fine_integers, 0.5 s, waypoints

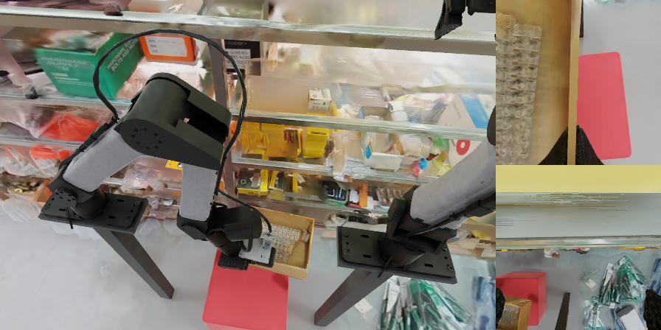R 276 -359 1013, 46 -2 -89, -1 -100 2, 94. L 4 -35 536, -1 -48 -88, -99 10 -4, 4. Camera -243 -64 1243, 61 10 -78, 16 -99 0
27609,-35924,101307,30305,-24,7454,9400,360,-3504,53647,18403,-20538,5083,396

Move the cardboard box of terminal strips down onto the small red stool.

27601,-35915,101309,30307,-22,7453,9400,-1889,765,35726,18608,-20635,4107,76
